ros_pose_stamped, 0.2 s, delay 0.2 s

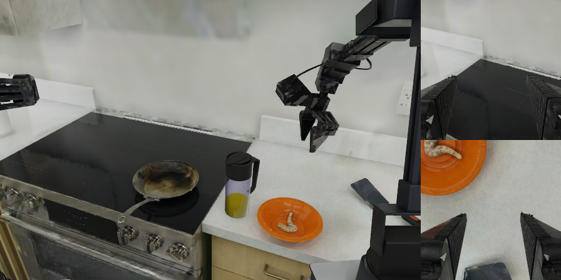R 432 -314 215, 11 15 -98, 99 6 12, 51. L 303 314 443, 100 6 -3, 6 -100 0, 66. Camera -289 3 627, 88 -8 -48, -9 -100 0
right_pose: {position: {x: 0.4323, y: -0.3142, z: 0.2155}, orientation: {x: -0.678, y: -0.729, z: -0.092, w: 0.011}}
right_gripper: {position: 0.0506}
left_pose: {position: {x: 0.3033, y: 0.3138, z: 0.4428}, orientation: {x: -0.719, y: -0.019, z: -0.694, w: 0.022}}
left_gripper: {position: 0.0656}

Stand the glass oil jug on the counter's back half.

right_pose: {position: {x: 0.4697, y: -0.2100, z: 0.2156}, orientation: {x: -0.505, y: -0.843, z: -0.098, w: 0.158}}
right_gripper: {position: 0.0460}
left_pose: {position: {x: 0.3033, y: 0.3138, z: 0.4429}, orientation: {x: -0.719, y: -0.019, z: -0.695, w: 0.022}}
